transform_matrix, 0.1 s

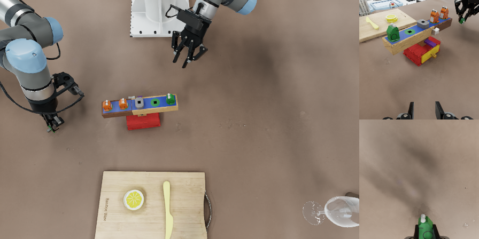R 530 -373 39, 21 -18 -96, 70 71 2, 24. L 317 64 88, 54 -42 -73, -61 -79 0, 38. Camera 848 10 803, -39 5 -92, 5 100 4
right matrix: -0.684 0.699 0.209 0.530 0.675 0.715 -0.181 -0.373 -0.276 0.018 -0.961 0.039; gripper: 0.024
left matrix: 0.581 -0.610 0.539 0.317 -0.446 -0.792 -0.417 0.064 0.681 0.002 -0.732 0.088; gripper: 0.038

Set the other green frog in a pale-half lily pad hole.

right matrix: -0.803 0.526 0.278 0.528 0.501 0.850 -0.162 -0.367 -0.322 0.010 -0.947 0.042; gripper: 0.000
left matrix: 0.579 -0.611 0.539 0.317 -0.446 -0.791 -0.418 0.064 0.682 0.001 -0.731 0.088; gripper: 0.037
